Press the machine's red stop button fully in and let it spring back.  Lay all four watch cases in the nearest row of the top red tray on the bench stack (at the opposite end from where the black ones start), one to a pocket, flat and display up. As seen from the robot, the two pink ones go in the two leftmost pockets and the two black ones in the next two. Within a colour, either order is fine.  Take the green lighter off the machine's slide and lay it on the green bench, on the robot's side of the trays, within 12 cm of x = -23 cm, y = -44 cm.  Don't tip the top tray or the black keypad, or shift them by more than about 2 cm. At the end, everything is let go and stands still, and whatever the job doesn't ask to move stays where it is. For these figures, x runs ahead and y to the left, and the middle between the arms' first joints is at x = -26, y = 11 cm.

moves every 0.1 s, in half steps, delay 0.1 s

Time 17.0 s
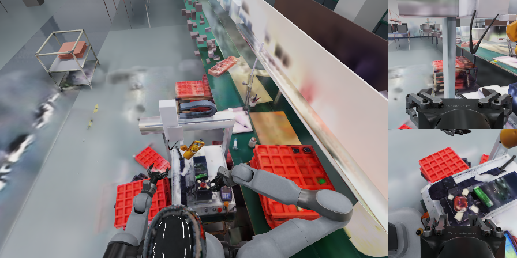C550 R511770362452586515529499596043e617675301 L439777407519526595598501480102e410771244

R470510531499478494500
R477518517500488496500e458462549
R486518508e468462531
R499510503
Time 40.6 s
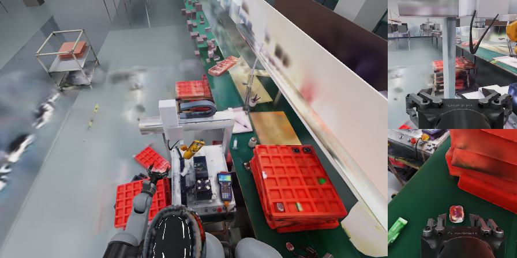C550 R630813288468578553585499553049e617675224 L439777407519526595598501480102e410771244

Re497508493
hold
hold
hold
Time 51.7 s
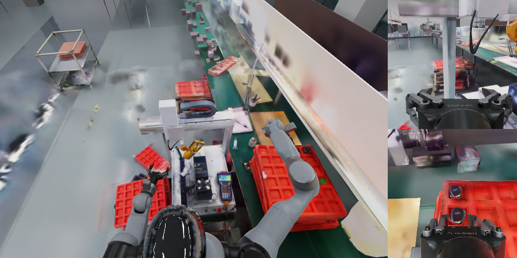C550 R657749413570571499500499400039e602675323 L439777407519526595598501480102e410771244

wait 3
R496504500
R490508502
R488510503
R486514504e505530502
R489514505e507536501
R488522503
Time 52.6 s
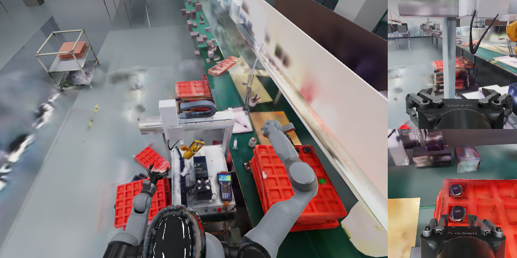C550 R655751413570571499500499400039e602677323 L439777407519526595598501480102e410771244

R498514501
R504512500
R509512501
R506510499e503522501
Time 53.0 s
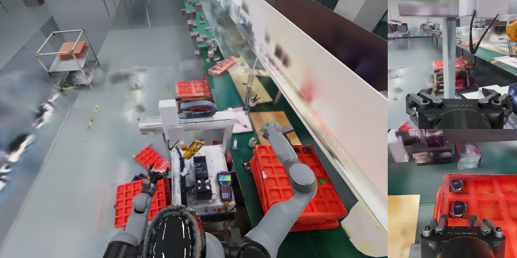C550 R656754413570571500501499400039e603680323 L439777407519526595598501480102e410771244

R507506501e503522501
R510506502
R512502502
R513500501
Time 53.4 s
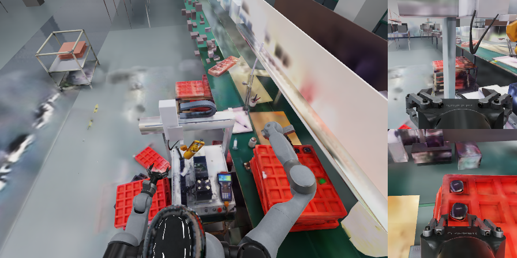C550 R658754413570571499500499400039e603683323 L439777407519526595598501480102e410771244

R513500501
R513502501
R507504501
R503506501
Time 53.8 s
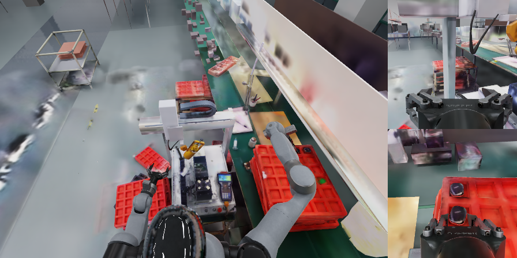C550 R660755413570571499500499400039e603683323 L439777407519526595598501480102e410771244

R498504501500502500483
R496502502500502500483
R497500503500500500486
R499500503500500500486
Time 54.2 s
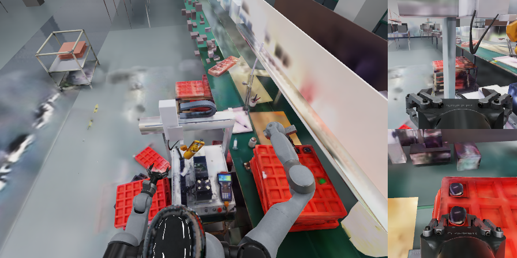C550 R660755413570571499499498400038e603684324 L439777407519526595598501480102e410771244

R499500503500500500486
Re504508498
Re503508497
hold
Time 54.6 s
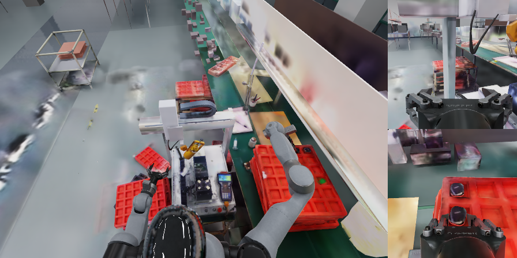C550 R660755414570571499500499400038e602684324 L439777407519526595598501480102e410771244

hold
hold
R501494497
R501486497
R497470499
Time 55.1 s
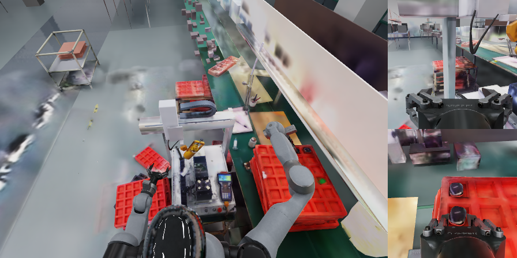C550 R661755413570571498499498400038e603684323 L439777407519526595598501480102e410771244

R496456500
R491454473502492499490
R484460448502488499490
R474472415500484500490
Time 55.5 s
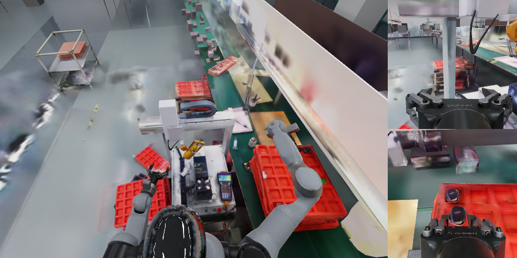C550 R660746406570571500502498400038e609680314 L439777407519526595598501480102e410771244

R463480398500480500490
R461486384500480500490
R459486380500480500490
R459486378498482501490
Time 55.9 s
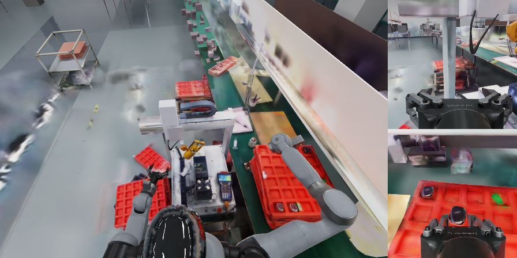C550 R654743383570571508514498401038e621675289 L439777407519526595598501480102e410771244

R460488378497484499490e519464372
R463490379499482498490
R465492378500482500490
R463494374503472501490e470420339
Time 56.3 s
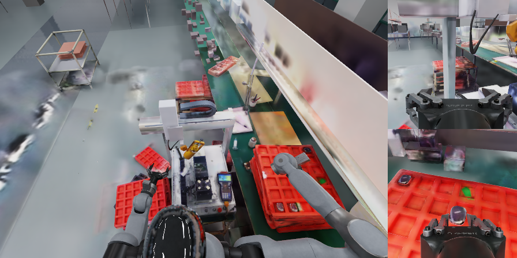C550 R649742359569571513523495403038e623666264 L439777407519526595598501480102e410771244

R458498366503464503490e424352324
R470498343503454501490e383326293
R479506324502450504490e346340274
R478518333501454508490e341380296
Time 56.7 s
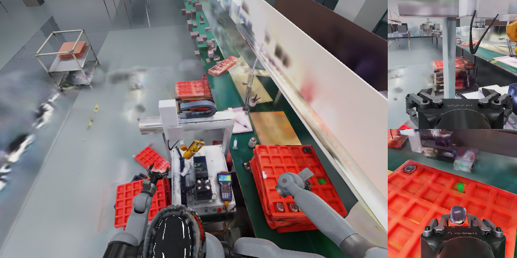C550 R644740344564569533550496413038e612649240 L439777407519526595598501480102e410771244

R479524359501460508490e354422343
R489526409500474504490e410462417
R498528451498482501490
R500524480500488500490
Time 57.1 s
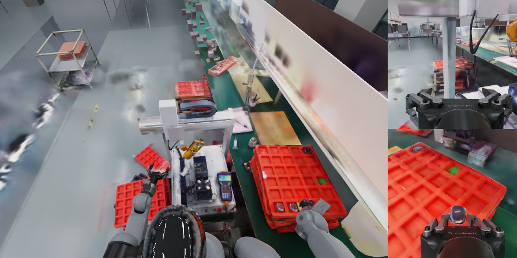C550 R641747325551572548569499428038e593636218 L439777407519526595598501480102e410771244

R503518492
R503506503
hold
R502496504
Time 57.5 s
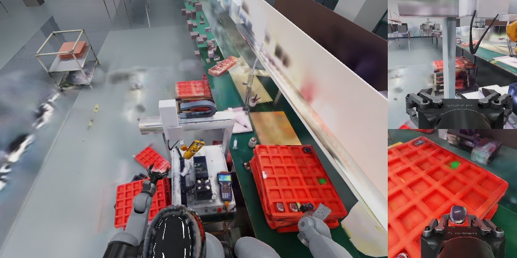C550 R641749324550572548570499428038e592636218 L439777407519526595598501480102e410771244

R502496504
R502496504
R501496502
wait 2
R504502505
R506506508
R505506507
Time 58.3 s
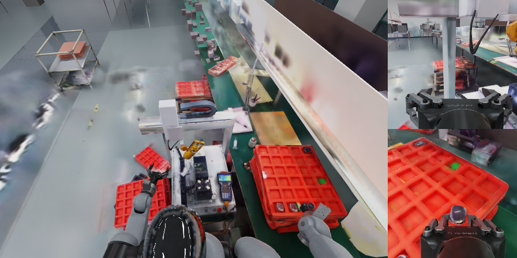C550 R642749325551571548570499428038e593637218 L439777407519526595598501480102e410771244

R504508505
R504512505
R501510502
R499510498
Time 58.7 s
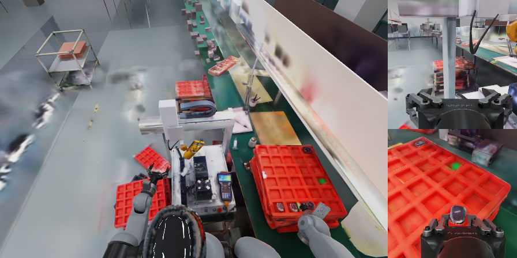C550 R642750326551571549570499429038e595638220 L439777407519526595598501480102e410771244

R501514497
R499514498
R499514498
R500514500
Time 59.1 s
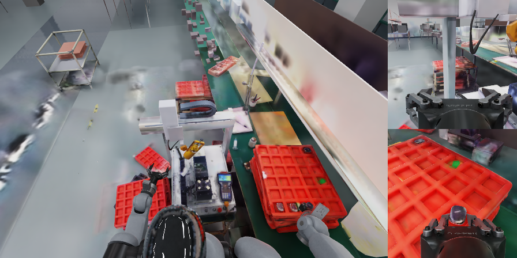C550 R642752326551571549570499429038e597638220 L439777407519526595598501480102e410771244

R499514498
R499508498500500500514
R501504497
hold
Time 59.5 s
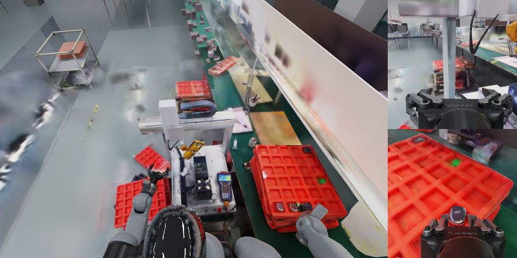C550 R643754326551571549570499429047e598639221 L439777407519526595598501480102e410771244

R499502498498500501493
R499502498498500501490
R500500500500502500493
hold
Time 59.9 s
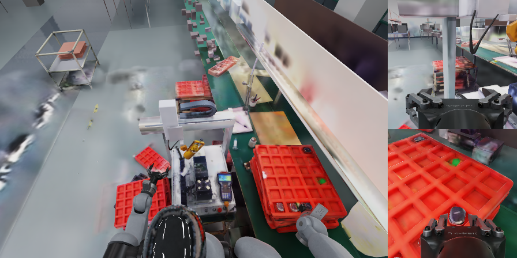C550 R643754326551571548569499428041e598639221 L439777407519526595598501480102e410771244

hold
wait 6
R500494500
R500488500
R502470504
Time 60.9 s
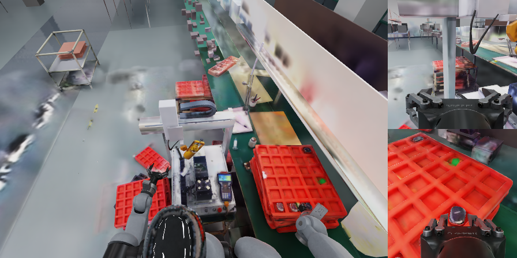C550 R642753326551572548569499428041e597639221 L439777407519526595598501480102e410771244

R503458507
R514458533506502493500
R522466556510506489500
R526484587513510490500
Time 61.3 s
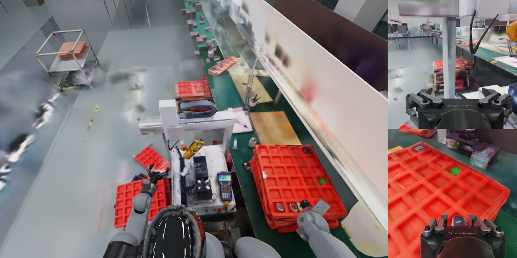C550 R644746332555568549568498426041e600642223 L439777407519526595598501480102e410771244

R535492607513514490500
R537498621510520493500
R539500625505526496500
R536500630501524502500e587644615
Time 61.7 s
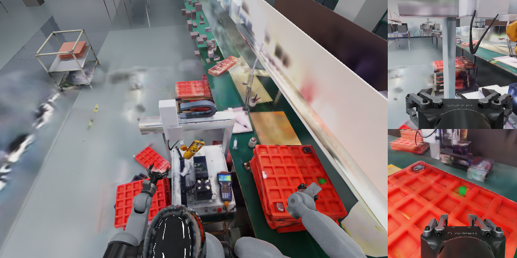C550 R652745353566562543555498417041e617662239 L439777407519526595598501480102e410771244

R537498632501524508500e565688616
R545498629500520511500
R540504629498516516500
R540502629500520515500
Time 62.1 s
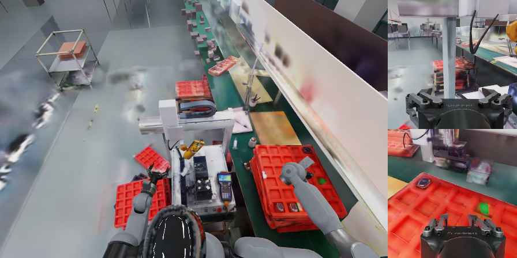C550 R660745379568566531545496411041e625696265 L439777407519526595598501480102e410771244

R534502634504522514500
R532498619502532504500
R538492599502542495500
R541492580500544489500e448426647
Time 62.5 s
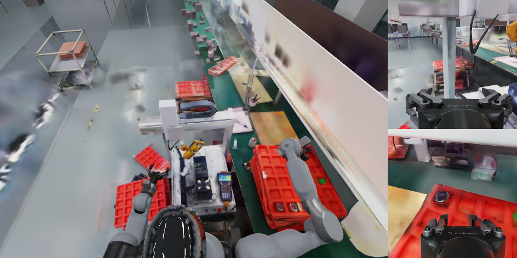C550 R666746403570569518525501403041e617709296 L439777407519526595598501480102e410771244

R536494563499540487500e432454631
R537506536498530490500
R532520523498524494500
R531518506498516496500
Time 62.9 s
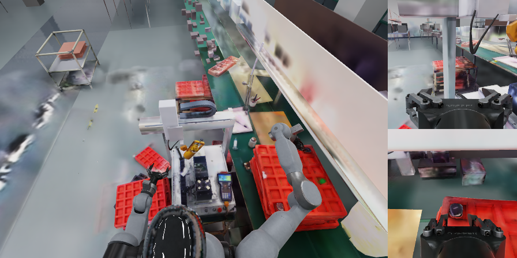C550 R671747414577564502503499400041e607702318 L439777407519526595598501480102e410771244

R522516499499508498500
R517508495
R509502496
R504500498
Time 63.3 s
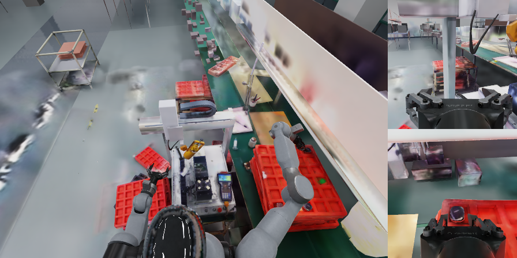C550 R673749413577564500501499400041e603702322 L439777407519526595598501480102e410771244

hold
hold
R504500498
hold
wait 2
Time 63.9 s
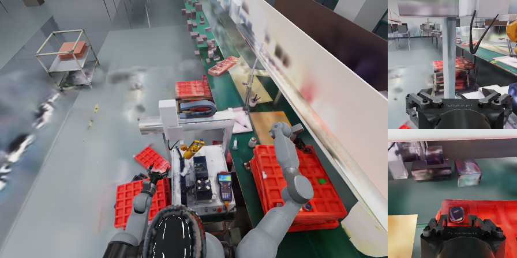C550 R674749413577564500500499400041e603702322 L439777407519526595598501480102e410771244

R506502499
R513502499
R514504498
R515504500
R509502501
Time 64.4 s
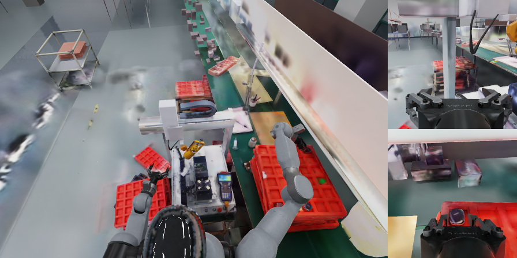C550 R676749414577564500500499400041e603702322 L439777407519526595598501480102e410771244

R508504499
R511506500
R513508499
R512510497
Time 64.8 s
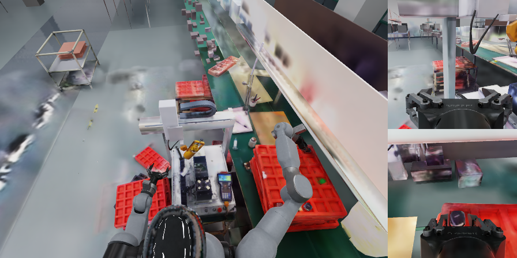C550 R678750414577564500500499400041e602701323 L439777407519526595598501480102e410771244

R506512499e499492503
R502516499e499494503
R504506498
R501510497
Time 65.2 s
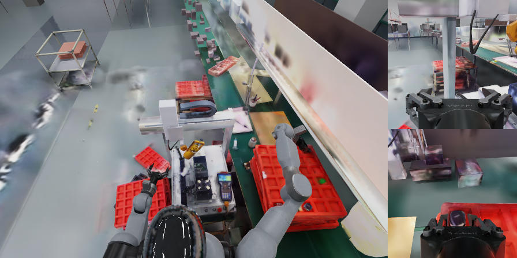C550 R679752414577563500500499400041e602701323 L439777407519526595598501480102e410771244

R499516498
R499514498
R499506498500500500482
R500504500500500500482
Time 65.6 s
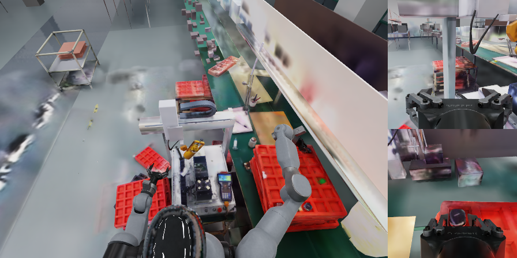C550 R679754413577563500500499400036e602702323 L439777407519526595598501480102e410771244

R500504500498500501487
R499504498498500501489
R499502498500500500489
R499502498500500500489
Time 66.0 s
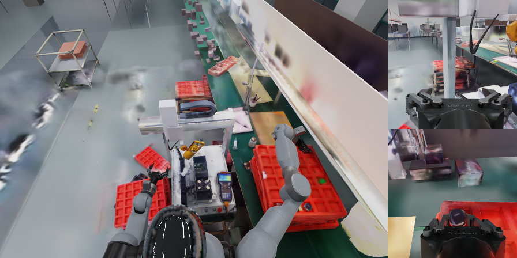C550 R679754414577563500500499400034e602702324 L439777407519526595598501480102e410771244

hold
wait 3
R500496500
R500488500
R498468496
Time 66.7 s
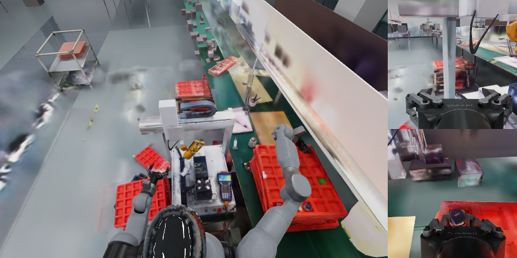C550 R679754413577564499500498400034e603701322 L439777407519526595598501480102e410771244

R498450494502496499490
R492448471504486498490
R483456444503476497490
R474468413503468497490
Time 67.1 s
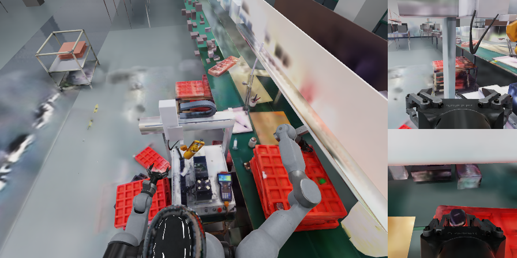C550 R678746406577563505508498400034e612699308 L439777407519526595598501480102e410771244

R461476399504462498490
R459480385504462498490
R457482379502466499490
R456486373499474498490
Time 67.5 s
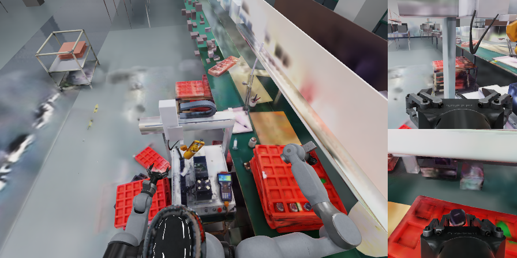C550 R671743382574563524532500405034e625694273 L439777407519526595598501480102e410771244

R458490372499478498490
R460496371500484500490
R463496368501490497490
R466496371501488497490
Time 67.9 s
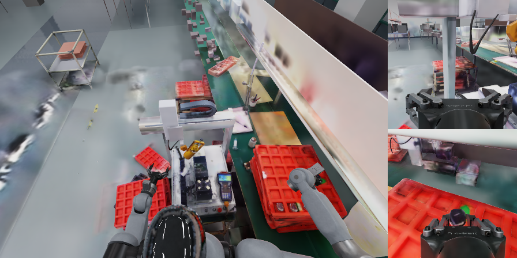C550 R664742356571563532542499409034e623684240 L439777407519526595598501480102e410771244

R469498372499484498490e430410352
R480498382500482500490e413404363
R487500394497478499490
R498512420498482501490
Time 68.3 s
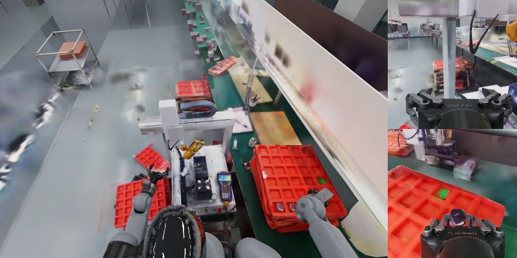C550 R659743333565563543555499417034e610670215 L439777407519526595598501480102e410771244

R503524440498488501490
R503524471498492501490
R503520488
R504508500
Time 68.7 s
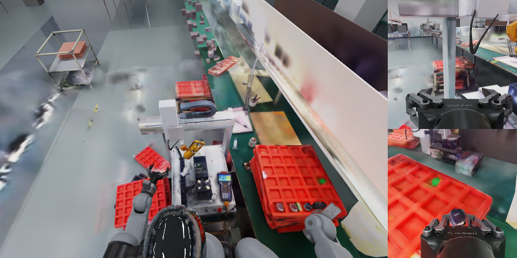C550 R659748325561565545560499420034e601665206 L439777407519526595598501480102e410771244

R503500503
R502496506
R504494505
R503494503
R503494503
R502496504
R501496502
hold
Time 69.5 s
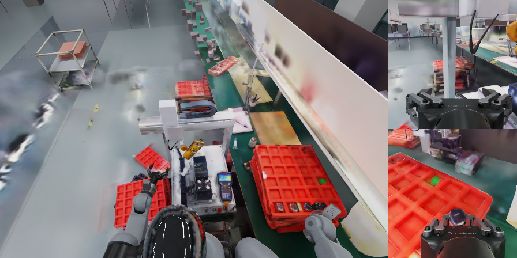C550 R659748325561565545560499420034e602665206 L439777407519526595598501480102e410771244

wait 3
R505504502
R509506505
R506508504
R506510504502500499490
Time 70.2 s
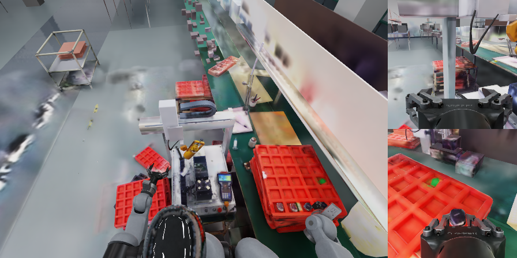C550 R660748326562564546560499420034e602665207 L439777407519526595598501480102e410771244

R505514502
R502512499
R500512500
R501514502
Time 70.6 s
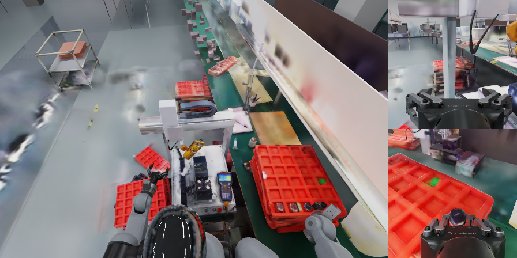C550 R661750326562563546560499420034e603666207 L439777407519526595598501480102e410771244

R500514500
R499514498
R499518498
R499516498
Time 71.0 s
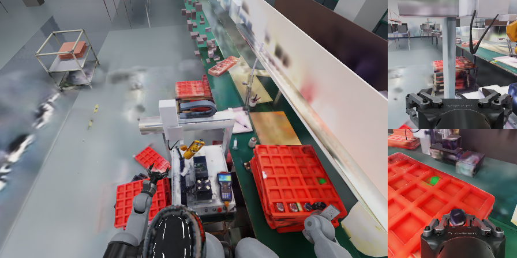C550 R661752326562563547560500420034e604666208 L439777407519526595598501480102e410771244

R499510498500500500514
R500504500
R497504499
R497504499498500501493
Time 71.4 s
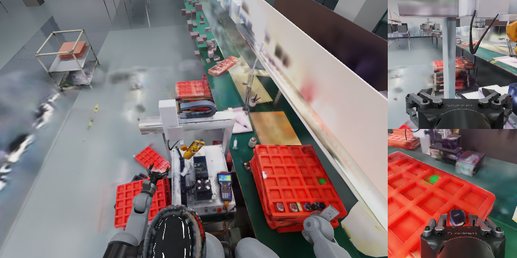C550 R661753326562563547560500420046e604666209 L439777407519526595598501480102e410771244

R499504498498500501490
R498502501500500500493
hold
hold
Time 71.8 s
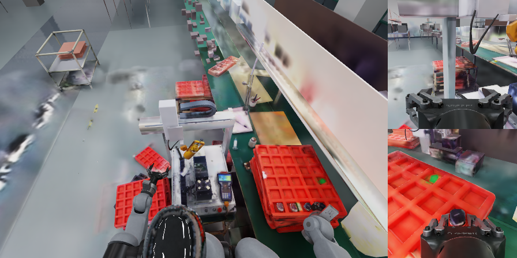C550 R661753326562563546560500420038e604666209 L439777407519526595598501480102e410771244

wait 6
R500494500
R500486500
R496468502
R491454504
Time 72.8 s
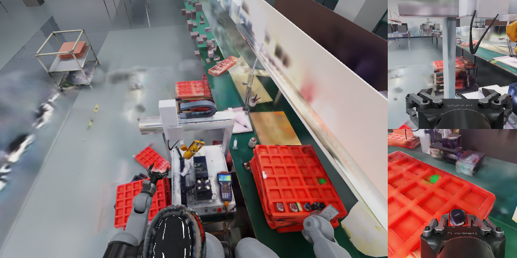C550 R660750326562564546560499420038e603666207 L439777407519526595598501480102e410771244

R465450504500496500513
R441452499499492503513
R437454481498498505529
R450452465497506503523e453472468
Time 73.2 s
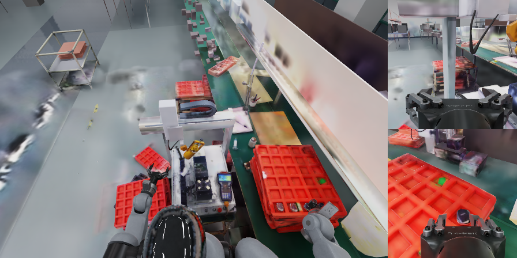C550 R651743324559566546562499421056e598664203 L439777407519526595598501480102e410771244

R481456465501506497514e452474469
R505462467503502492500
R509472476504500494500
R500480485
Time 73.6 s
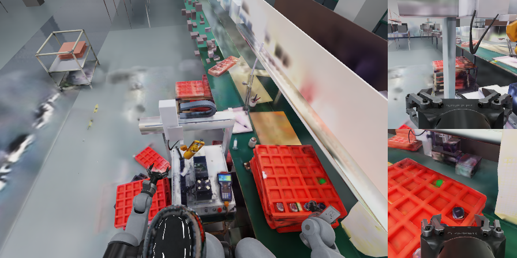C550 R649735318562564545560499420069e590660197 L439777407519526595598501480102e410771244

R498490494
R500494500
hold
hold
